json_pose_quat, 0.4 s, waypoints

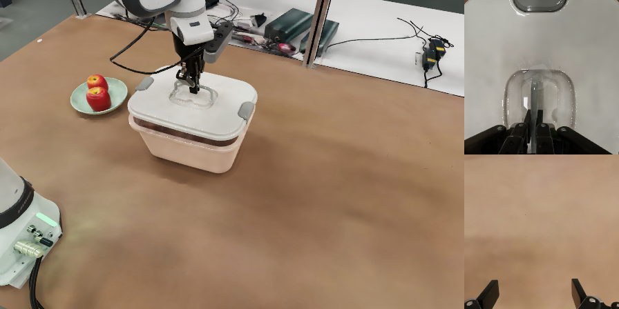R 586 -546 484, 6 0 -100, 1 -100 0, 87. L 430 242 216, 0 0 -100, -100 -2 0, 8. Camera -137 -78 728, 59 22 -78, 36 -93 1
{"right": {"position": [0.586, -0.546, 0.484], "rotation": [0.002, 1.000, 0.006, 0.028], "gripper": 0.087}, "left": {"position": [0.430, 0.242, 0.216], "rotation": [0.000, -0.713, 0.701, 0.001], "gripper": 0.008}}

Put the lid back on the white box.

{"left": {"position": [0.422, 0.244, 0.217], "rotation": [0.000, -0.716, 0.698, -0.001], "gripper": 0.000}}
